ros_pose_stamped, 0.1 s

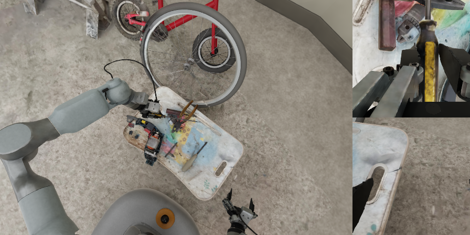R 415 -213 141, 80 11 -59, 13 -99 0, 92. L 517 304 106, 17 -47 -86, -94 -35 0, 21. Camera 361 103 1080, 19 13 -97, 55 -83 0
right_pose: {position: {x: 0.4151, y: -0.2131, z: 0.1411}, orientation: {x: -0.890, y: -0.059, z: -0.452, w: 0.031}}
right_gripper: {position: 0.0922}
left_pose: {position: {x: 0.5171, y: 0.3037, z: 0.1064}, orientation: {x: 0.793, y: -0.551, z: 0.213, w: 0.149}}
left_gripper: {position: 0.0214}

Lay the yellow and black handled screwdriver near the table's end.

left_pose: {position: {x: 0.5138, y: 0.2958, z: 0.1060}, orientation: {x: 0.794, y: -0.550, z: 0.212, w: 0.147}}
left_gripper: {position: 0.0000}
